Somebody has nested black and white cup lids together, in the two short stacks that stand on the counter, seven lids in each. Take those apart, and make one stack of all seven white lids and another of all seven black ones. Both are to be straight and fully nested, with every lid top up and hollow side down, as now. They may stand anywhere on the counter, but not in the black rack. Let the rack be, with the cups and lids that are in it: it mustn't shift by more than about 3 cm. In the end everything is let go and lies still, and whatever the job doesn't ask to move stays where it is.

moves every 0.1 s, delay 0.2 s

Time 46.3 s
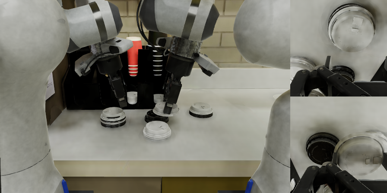C520 R514572417475597501493499400075e552425342 L479573434523597508474498597087e453426351

R486500481501503500490 L487500485
R491502485501504500490 L491502486
R494504488501504500490 L495504487
R495504490500503500490 L497504489
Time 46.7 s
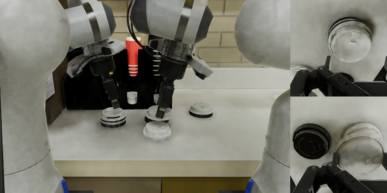C520 R508573411476597501493499400075e550424340 L473574433522597507475498597087e452426351

R496506492 L498506490
R496508494 L498508492
R497510495 L499510493
R497509495 L499510494
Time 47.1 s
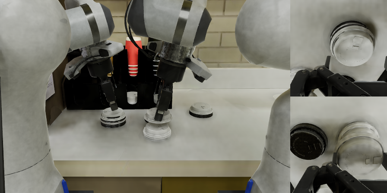C520 R507574409476597502492500400075e549424340 L472575431523597507476499597087e452426351

R497507496 L499507495
R496503497 L500504497
R496501497 L501502498
R495499498
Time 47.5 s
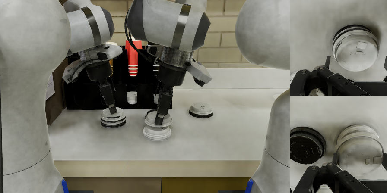C520 R508577408476597502491499400075e549425343 L472578430524597506476500597087e453427353

R495499498
R495499498
R495499498
R495499498
R495499498
R496499498
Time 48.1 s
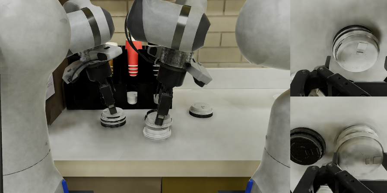C520 R508577408476597502491499400075e549425343 L472578430524597506476500597087e453427353

R497499499
hold
hold
hold
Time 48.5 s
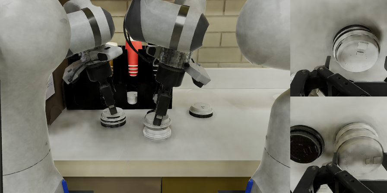C520 R507577408476597502490499400075e549425343 L472578430524597506476500597087e453427353

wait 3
R500503501 L499505501
R499507502 L499510503
R499511502 L500512503
R499515501 L500512504
R499515501 L502509505
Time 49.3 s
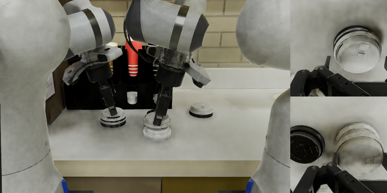C520 R507577408476597502490500401075e549425344 L472579429524597506475500597087e453427354

R498514501 L502505506
R498510502500500500514 L502502507500500500460
R497507502500500500512 L502500507500500500460
R498504501500500500512 L503499506500500500460
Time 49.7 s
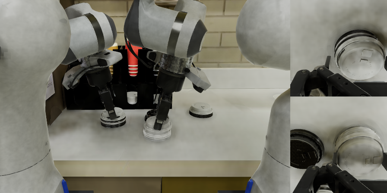C520 R507581408476597502490500401075e548426348 L471582429523597506475500597086e455428356

R498502501500500500507 L502499506500500500460
R498501501 L502500505500500500460
L502500505500500500460
L502500505
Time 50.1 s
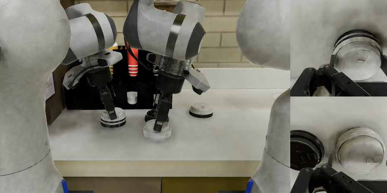C520 R507582408476597503490500401087e548427350 L471582429523597506475500597075e455428357

L502500505
L502500505
L502500505
L501500504
R501493499 L500490499
R502485498 L499479495
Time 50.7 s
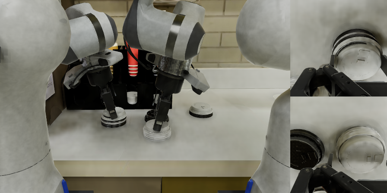C520 R506582408476597503490500401087e548427350 L472582430523597506476500597075e455428357

R505476499 L501468493
R508467501 L503458490500500499490
R520468510 L513460481499502497490
R533473518 L521467474498505497490
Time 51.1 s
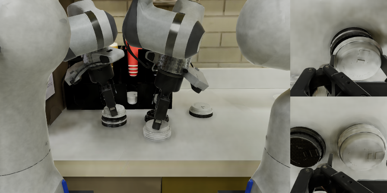C520 R506581409476597503490501401087e548427349 L472580432521597506477499597075e455428356

R538481518 L521476472498505498490
R542489521 L525485471498506499490
R541493524 L528491470498507499490
R541495528 L530494470498508499490
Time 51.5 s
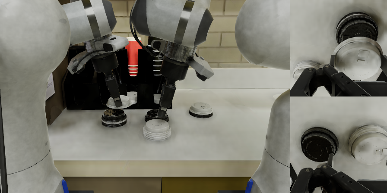C520 R510574414475597505490502401087e550425342 L477571430523597506481498598075e450425347

R532497522497498500500 L522495475498506500490
R532499523497498500500 L522494476498505500490
R533501524497498500500 L523494476498505500490
R537501528497498500500 L527494475498507500490
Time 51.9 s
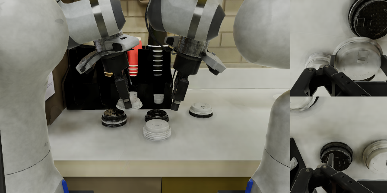C520 R521572423476597505488503401087e553425344 L486570424524597504489499599075e450424344

R531502522497498500500 L521494478499505499490
R533502523497498500500 L521494477499505499490
R534502524496498500500 L522494475499506499490
R538501528496498500500 L526494473499506499490
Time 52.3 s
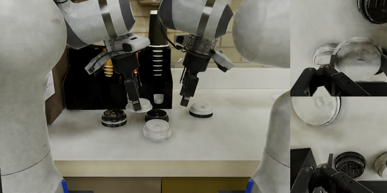C520 R530572431476597506488503401087e555426349 L494570419524597502497499600075e452424343

R532501522497498500500 L521494477499505499490
R533504522497498500500 L520495477499504499490
R531506519497498500500 L518497478499504499490
R530506518496498500500 L518498479499503499490
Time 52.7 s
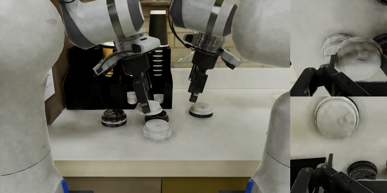C520 R538572439476597506488503401087e558427354 L501570414524597500505499600075e453424342

R524505513496498500500 L513498482
R520510509497498500500 L508502486499501500490
R516513505497498499500 L504505490
R514514502497498499500 L502507492
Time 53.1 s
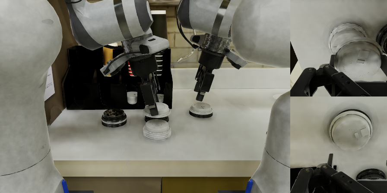C520 R544573445475597505488502401087e560429359 L507570410524597498510500600075e454424341

R513513501497498499500 L501508493500500500490
R512512501 L500509494
R512511501 L499509495
R511511500 L498509496
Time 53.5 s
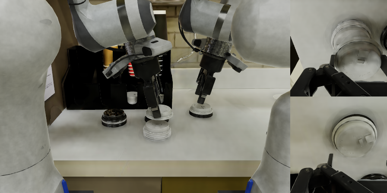C520 R545576446475597504488501401087e561431363 L508571409524597498510500600075e455424342

R511511499 L498508497
R511510499 L498508498
R510507499 L498505498
R510504499 L499503498
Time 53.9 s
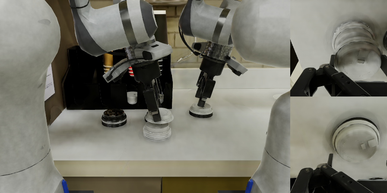C520 R546580447475597503489500401087e562432366 L509574408524597498510500600075e457425344

R509502499
R509501499
R509500499
R509500499
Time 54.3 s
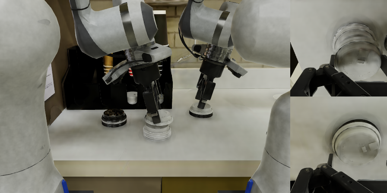C520 R546581447475597503489500401087e562433367 L508575408524597498510500600075e457425344

R509500499
R509500498
R509500498
R509500498
R507500498
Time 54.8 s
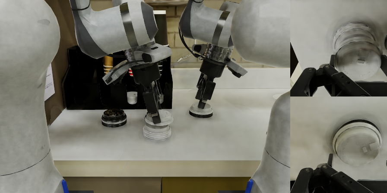C520 R546581447475597503489500401087e562433367 L508575408524597498510500599075e457425344

R507500498
R505500498
R504500498
R504500498
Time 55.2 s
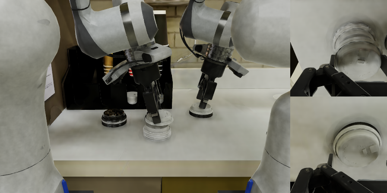C520 R547581447476597503489500401087e563433367 L508575408524597498510500599075e457425344

R504500498
R504500498
R503500498
R502500497
R500500497
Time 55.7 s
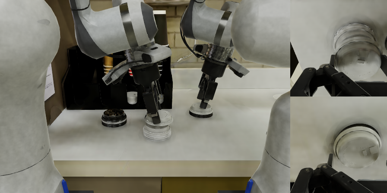C520 R548581447476597503490500401087e563433367 L508575408524597498510500599075e457425344

R499500498
R499500498
R499500498
R499500498
R499499498
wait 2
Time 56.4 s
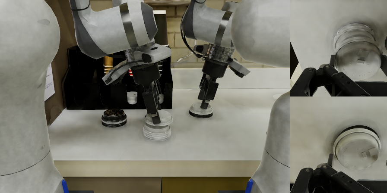C520 R549581447476597502490500400087e563433367 L508575408524597498510500599075e457425344

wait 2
R500502503 L498503501
R500504506 L495507502
R500507506 L495511502
R500510506 L496515502
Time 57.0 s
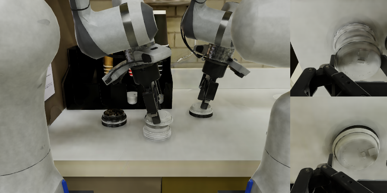C520 R548581446476597502490500400087e563433367 L508575408524597498510500599075e457425344

R500511504 L497517502
R500511504 L498517502
R500508504501500500460 L500514503499500501514
R501505504502500500460 L501511503499500501512
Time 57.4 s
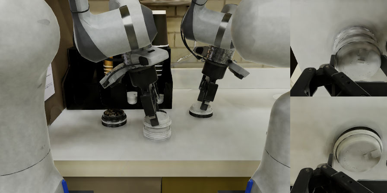C520 R548583447476597501490499400087e563434369 L507577407525597498510499600075e458425345

R501503504502500500460 L502508505499500501512
R501502505502500500460 L503506505500500501508
R500502504502500500460 L503506506
R500502504502500500460 L504506505
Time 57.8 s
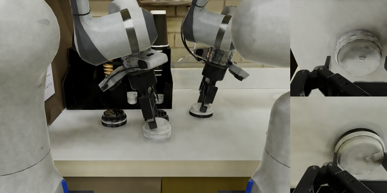C520 R549584447475597500490498401074e564435370 L506579407525597498510500600087e460426347

R499502504 L503506505
R499502504 L503506505
R499502504 L503506505
R499502504 L503506505
R499502504 L503506505
R500493501 L502498503
R499483498 L501489501
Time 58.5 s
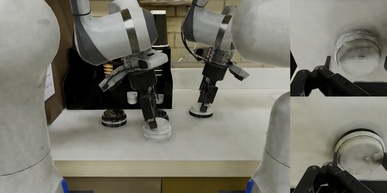C520 R549584447476597501490498400074e564435370 L506579407525597498510499600087e460426347

R497472494 L497479501
R494461490 L494471501
R484458479 L485471505498496499500
R475458468 L476474507498493499500
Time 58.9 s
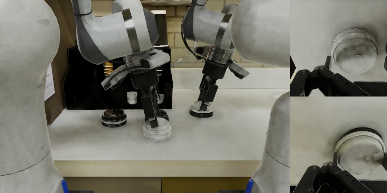C520 R549582449476597502491500400074e563434368 L507578409523597499511499599087e459426347

R470463462 L470480507498492499500
R465471456 L466487507497491500500
R463477454 L465491507497491500500
R462482453499503500490 L464493508497491501500
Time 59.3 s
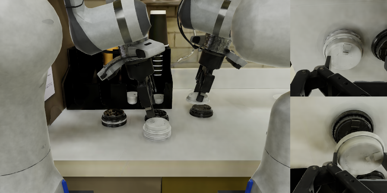C520 R543573445475597503492501400074e561429359 L503573414525597501506498600087e455425344

R471486461499503500490 L471494504497493501500
R472489462500503499490 L472494505497493500500
R472491463500503499490 L471494506497492500500
R467493460501504500490 L468494509497491500500
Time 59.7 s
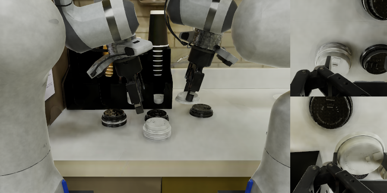C520 R533569435475597501493499400074e557426351 L495572418524597503498498600087e453424344

R474494467501504500490 L474494507497493500500
R474494466501503499490 L474493508497493500500
R474493465501503499490 L474493509497493499500
R470493462502504499490 L471494512497492499500
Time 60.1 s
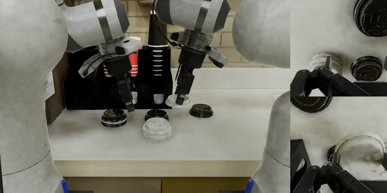C520 R524569427475597500493499400074e555425345 L488572422524597504491498600087e451424344

R475493467502504499490 L475495509497493500500
R476495467502503499490 L475498509497493500500
R479496469502503499490 L476501508497494500500
R480498471502504500490 L476503508497494500500
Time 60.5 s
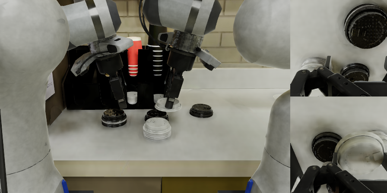C520 R516569419475597500493498400074e552424340 L481571426524597506484498599087e450424345

R485498476502504500490 L481503506497495500500
R490501481501504500490 L485508505497497500500
R494503485501503499490 L489511503497498499500
R496505488501503499490 L491514503498498499500
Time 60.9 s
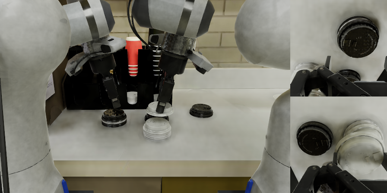C520 R508570412475597500493499400074e551424336 L475572429523597508477498597087e450425347

R497505490501503499490 L492513502
R497506492501503500490 L493512503
R498507493501503500490 L495510503
R499508494501503500490 L496510503
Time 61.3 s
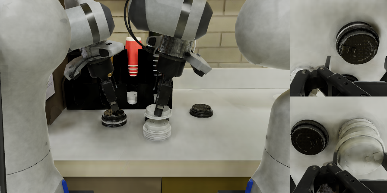C520 R507571409476597501493499400074e550424336 L473575429523597506475499597087e451426350

R499509495 L497510502
R499508495 L498510501
R499506495 L498507501
R499504496 L498504501
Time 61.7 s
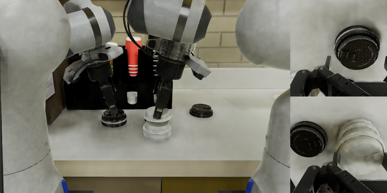C520 R507573409476597502491499400074e550424338 L472578430524597506475500597087e453427353

R499501496 L498501502
R499500497 L498499502
R499500497 L498499501
R499500497 L498499501
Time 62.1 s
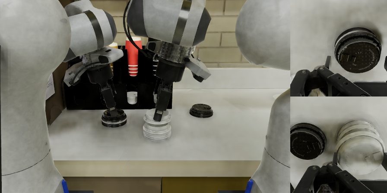C520 R507574409476597501491499400074e550424340 L472580430523597506475500597087e454427355

R499500497
R499500497
R499500497
R499500496
R500500497
R501500497
R501499499
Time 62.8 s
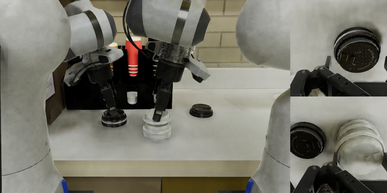C520 R506574409476597502490500400074e549424339 L472580430523597506475500597087e454427355

hold
hold
hold
hold
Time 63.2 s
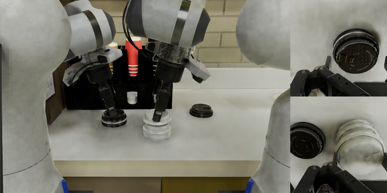C520 R506574408476597502490500400074e549424339 L471580430523597506475499597087e454427355

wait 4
R500502501 L503505501
R499506503 L504510503
R499510503 L504512503
R499514502 L501514503
R498516501 L499511502
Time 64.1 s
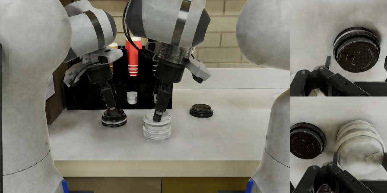C520 R507574408476597503490501401074e549424340 L473580430524597507475500597087e454428356

R498516501 L498508503
R497512502499500501514 L498505503500500502460
R496508503499500501513 L498503503500500501460
R495505504499500501513 L498502502500500501460
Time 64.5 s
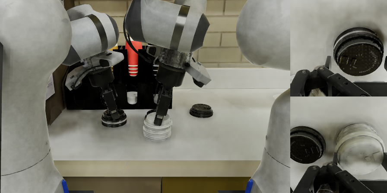C520 R507577408477597503490501401074e549425343 L473582430525597506475501597087e456429358

R494503504499500501508 L498503501500500501460
R494503505 L498503501500500501460
R494503504 L498503500500500501460
R494503504 L498503501500500501460
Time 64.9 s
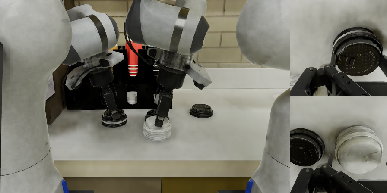C520 R508578408477597503489501401087e548425344 L473583431525597506475501597073e456429358

R494503504 L498503501
R494503504 L498503501
R494503504 L498503500
R494503504 L498503500
R495495503 L498493498
R497487501 L497483495
R501479502 L499472495
R506471502 L501462494
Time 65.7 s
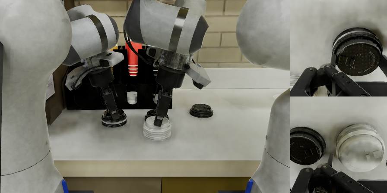C520 R507578408476597503490501401087e548425344 L473583431525597506475501597073e456429358

R518471512 L511464493
R531475522 L520470492
R535482524 L521479491
R538489527 L525488492
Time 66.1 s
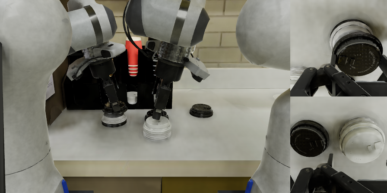C520 R506574410475597503491501400087e549424340 L474576433523597506477500597073e453427353

R538494528 L528494493
R539496531 L531497496
R531499525497498500500 L525497498
R531501526497498500500 L525498502
